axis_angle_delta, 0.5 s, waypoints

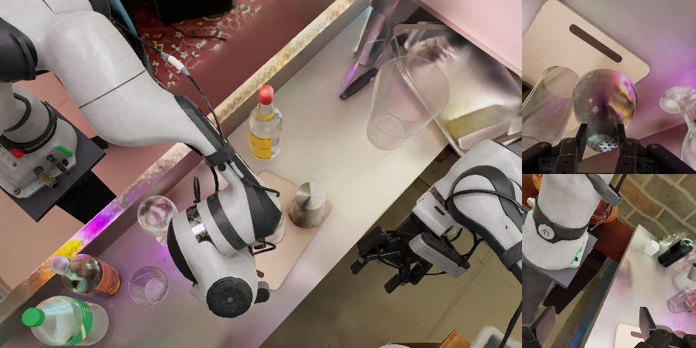R 200 -343 211, -82 9 -56, -25 82 51, 90. L 104 -65 144, 31 32 -89, -76 65 -2, 36. Camera -26 -257 1213, 25 21 -95, 64 -77 0

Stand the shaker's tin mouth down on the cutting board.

right position: -1.5 -0.8 1.0; rotation: 0.52 -0.09 0.85 4.4; gripper: 8.9
left position: 0.0 -0.1 -0.3; rotation: -0.08 0.96 0.29 0.4; gripper: 0.0
